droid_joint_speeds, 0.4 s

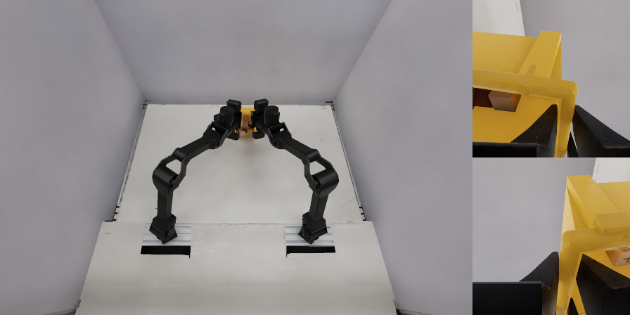R joints -25 109 74 14 -2 99, 517 -69 196, 84 41 -36, -39 0 -92, 9. L joints 25 116 85 10 -6 -101, 509 -11 198, 83 -42 -36, 39 -3 92, 9. Camera -161 14 987, 48 -1 -87, 0 -100 1

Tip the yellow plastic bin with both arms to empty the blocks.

[0.03, 0.59, 0.09, 1.17, 0.07, -0.32, 1.00, 0.19, 0.41, -0.20, 1.31, 0.13, 0.41, 1.00]
